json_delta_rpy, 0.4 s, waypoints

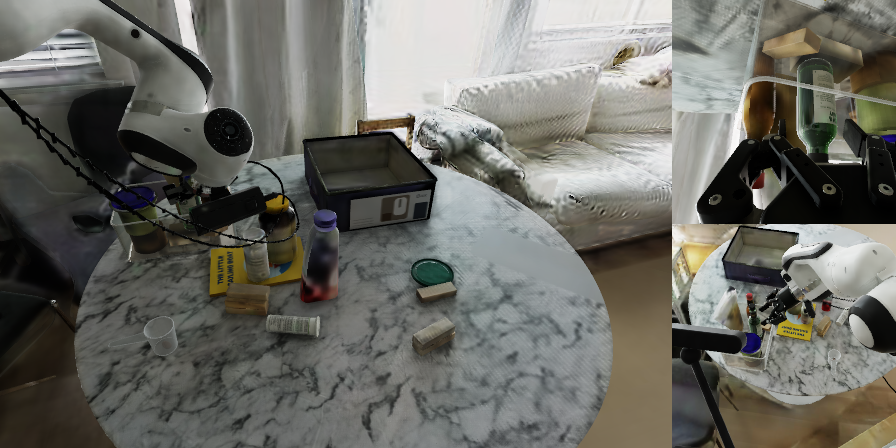R 656 155 126, 24 70 -67, -95 31 -2, 62. Camera 224 -512 566, 67 47 -57, 58 -82 1

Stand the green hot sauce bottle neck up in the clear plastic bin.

{"arm": {"position": {"x": -23.4, "y": -34.6, "z": 56.2}, "rotation": {"roll": 1.4, "pitch": 0.7, "yaw": -0.8}}}
